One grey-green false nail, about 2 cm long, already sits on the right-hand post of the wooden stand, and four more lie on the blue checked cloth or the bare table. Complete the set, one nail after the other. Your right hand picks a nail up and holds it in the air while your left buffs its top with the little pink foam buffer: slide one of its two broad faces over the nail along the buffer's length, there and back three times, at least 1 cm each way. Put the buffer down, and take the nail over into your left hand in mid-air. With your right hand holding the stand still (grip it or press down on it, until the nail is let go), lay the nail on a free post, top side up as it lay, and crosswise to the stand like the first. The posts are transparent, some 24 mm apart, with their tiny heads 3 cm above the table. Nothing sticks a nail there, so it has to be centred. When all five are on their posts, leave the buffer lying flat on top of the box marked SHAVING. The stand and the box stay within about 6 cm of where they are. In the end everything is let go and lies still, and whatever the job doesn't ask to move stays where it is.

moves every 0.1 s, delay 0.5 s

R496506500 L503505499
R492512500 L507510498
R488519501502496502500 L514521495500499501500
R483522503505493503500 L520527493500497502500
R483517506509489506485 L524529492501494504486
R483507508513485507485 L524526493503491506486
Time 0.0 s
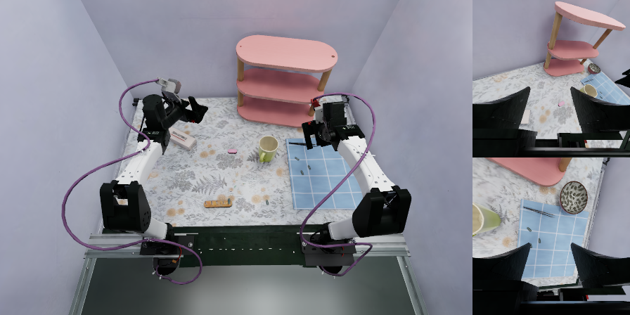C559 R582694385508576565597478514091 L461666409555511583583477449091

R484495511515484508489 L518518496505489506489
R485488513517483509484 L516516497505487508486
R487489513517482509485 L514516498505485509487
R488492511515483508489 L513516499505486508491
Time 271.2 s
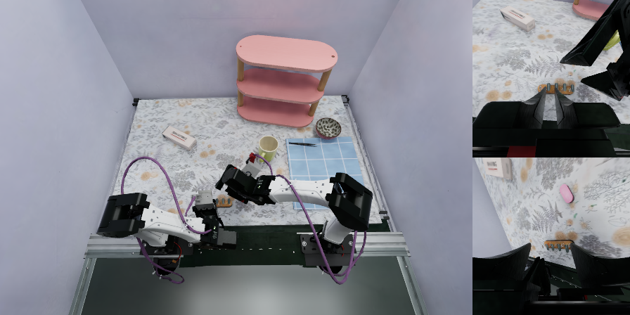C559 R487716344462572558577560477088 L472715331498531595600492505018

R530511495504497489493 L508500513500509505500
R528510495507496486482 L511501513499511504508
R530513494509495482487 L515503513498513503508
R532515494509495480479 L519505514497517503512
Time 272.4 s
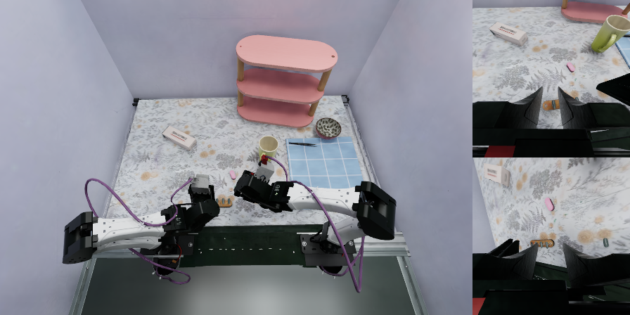C559 R503714341471568567587548489051 L470712344513532594599497487036

R530512496513496480500 L543497513502540496505
R531512496514496481500 L543493513504541494500
R532512496514497481500 L543487515505541492500
R531512496515497482500 L545479518508541490500
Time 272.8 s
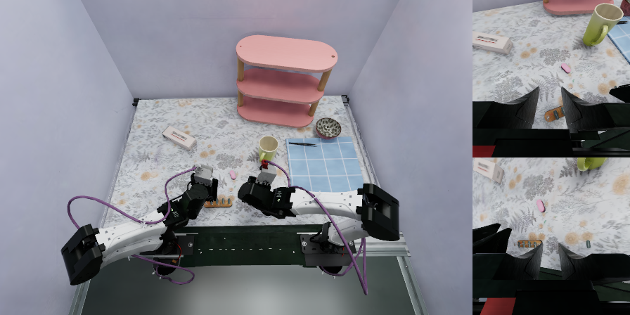C559 R510717339478564574594534498027 L474715353534537586593499464053

R529511497516497483500 L546475521510540490500
R529512498516497484500 L545476521511540490500
R527511499515497486500 L542480520510539491500
R518507501511498490500 L533480514509531491500
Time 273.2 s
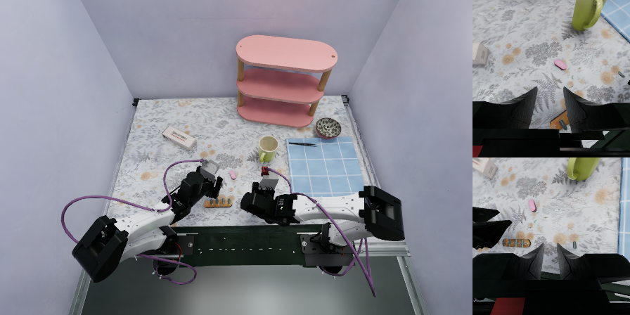C559 R516718338483559579597522505027 L477723356550546573582500443058

R513506502508499494500 L529482511509528491500
R509506502505500496500 L526485509509525491500
R510508500504500497500 L524489511508523492500
R509507499503500496500 L520489510507519492500
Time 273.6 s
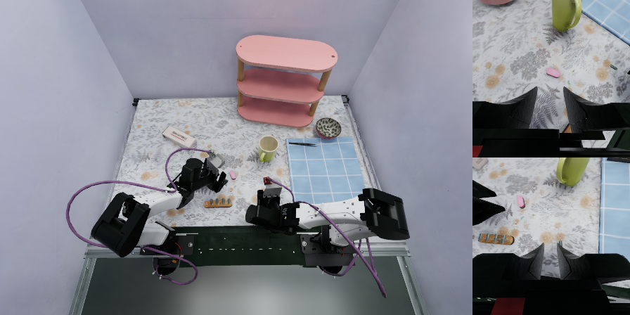C559 R525722335487550586599505512027 L486724364571546553561496421058

R507508499503500497500 L516488507507515492500
R506508500502500497500 L514488505506511492500
R506509500502500497500 L513490506506509492500
R506510500502500497500 L513490507505508492500
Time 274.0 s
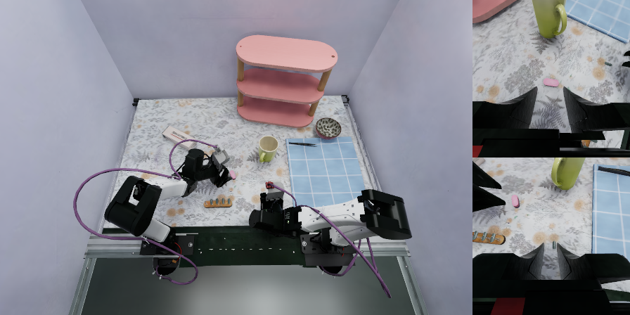C559 R527723336488546588599502512027 L490725367580544541547497412058

R506510500502500496500 L512490506505508492500
R506512500502500496500 L512490506506508492500
R506511500502500495500 L511489505506507492500
R506511500501500495500 L511488504506507493500
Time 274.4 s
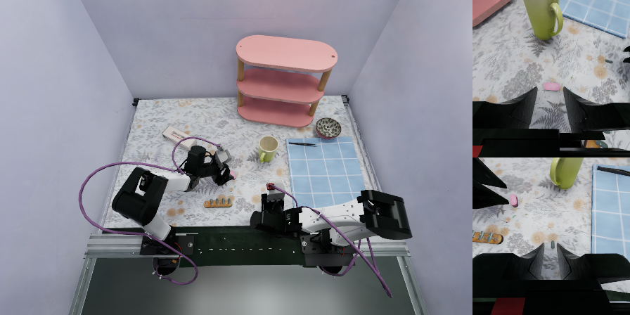C559 R528724335488545588599502513027 L492727368583543535540497409058

R507510499501500495500 L510486503505507493500
R507509499501500495500 L509486502505507493500
R507509499501500495500 L509487502504507493500
R507509499501500495500 L509487502504507493500
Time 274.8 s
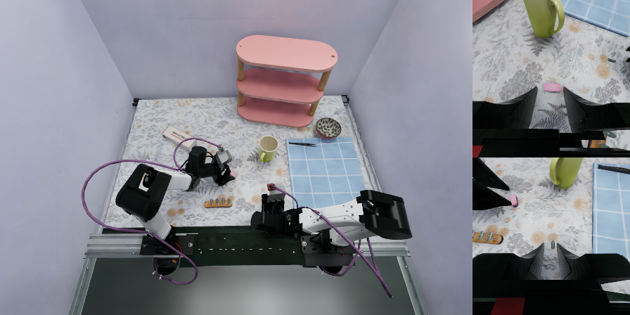C559 R528725336487545589599503513027 L493729369583543535540497408058

R507509499501500495500 L509487501504507493500
R507509499501500495500 L509487501504507493500
R507509499501500495500 L509487501504507493500
R506508499501500495500 L509487501504507493500
R504504500501500497500 L509488501504507494500
L508488501503507494500
L507489501503506495500
L507489501503506495500
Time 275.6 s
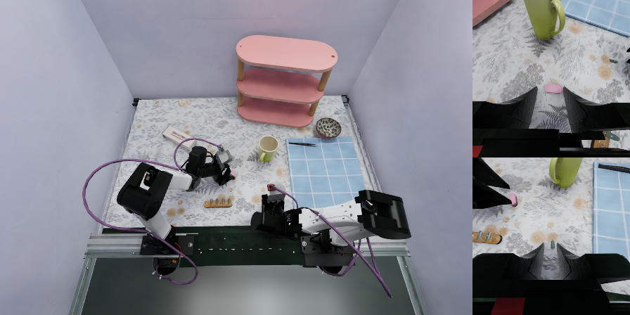C559 R528726335488545589599502513027 L493729370584542535540498408058

L507490501503506495500
L507490501503506495500
L507489501502505495500
L507489501502505495500
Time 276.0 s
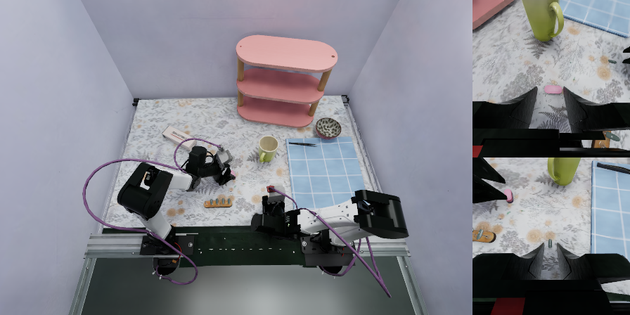C559 R529728335489545589599499513027 L494729369585541535539498408058

L507489501502505495500
L507489501503505495500
L507489501502505495500
L506490501502505495500
L505492501502505496500
L505492501502504496500
L504493501502504496500
L504493500502504496500
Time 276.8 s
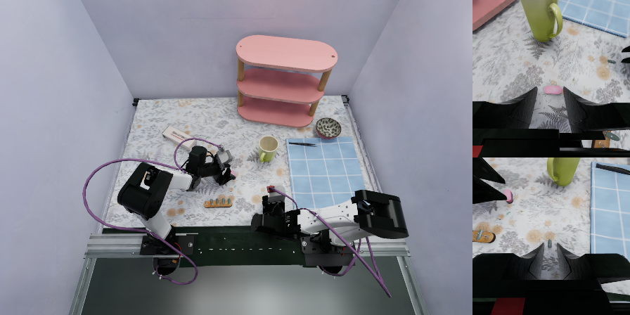C559 R530728335489544589599499513027 L494728369585540534538499407058

R499503500 L504496500502504496500
R499505500 L503500499501504496500
R499506500 L503500499501503497500
R499508500 L502502497501503497500
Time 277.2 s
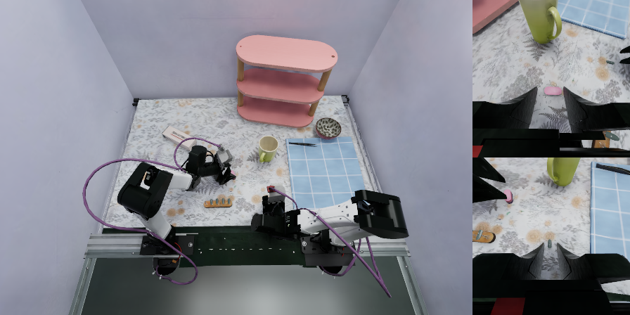C559 R530728335489544589599499513027 L495728370586539534537499407058

R499510500 L502503496501503497500
R499511500 L501505495501503497500
R500511500500501498500 L500509493500503497500
R499510500 L500509492500503498500
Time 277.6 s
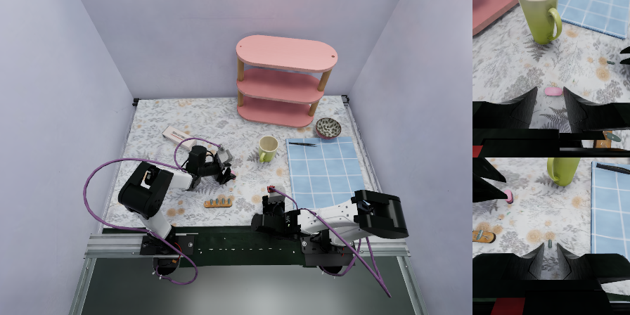C559 R529728335489544589599500513027 L495728370586539534537499407058

R499510500 L500507492500503497500
R498509500 L500506493500503497500
R499508500 L500506494500503497500
R499507500 L500505494500503498500
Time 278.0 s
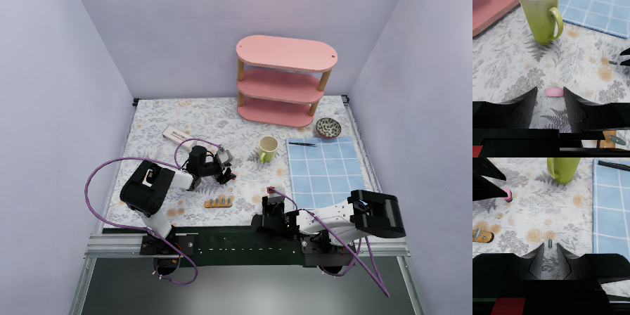C559 R529730335489544589599499513027 L495729370586538534537500407058

R500507500 L501504494500503498500
R499505500 L501502494500503497500
R500505500 L500502494500503498500
R500504500 L500502493499503498500
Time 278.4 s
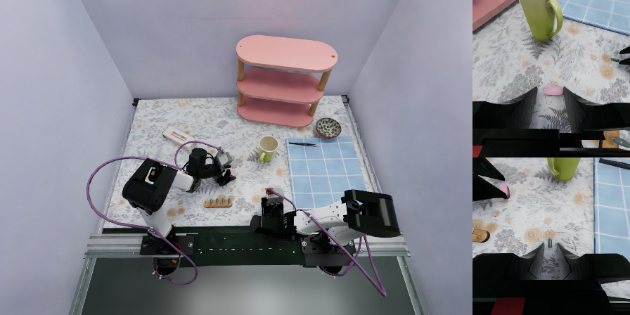C559 R529732336490544589599498513027 L495731370586538534537500407058

R500504499 L500501493499503498500
R501504499 L500501493499503498500
R501504499 L500501493499503498500
R501504500 L500501493499503498500
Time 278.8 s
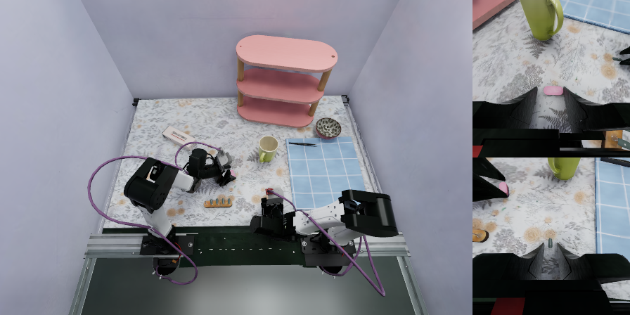C559 R529733336490544589599498513027 L495732370586537534537500407058

R501504500 L500501493499503498500
R501504500 L500500494499503498500
R501504500 L501500496
R501504500 L501500498
R501504500 L501500499
R501503500
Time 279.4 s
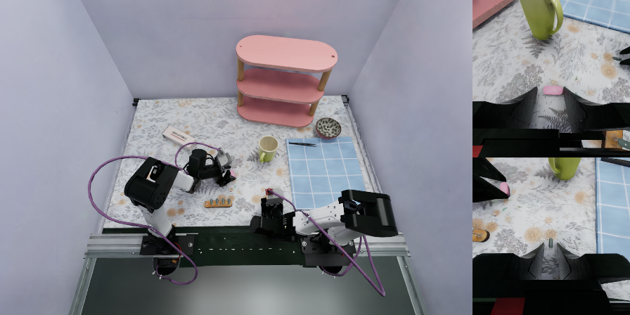C559 R529733335489544589599499513027 L495732370586537534537500407058

R500502500
R500502499
R500502499
R500502499
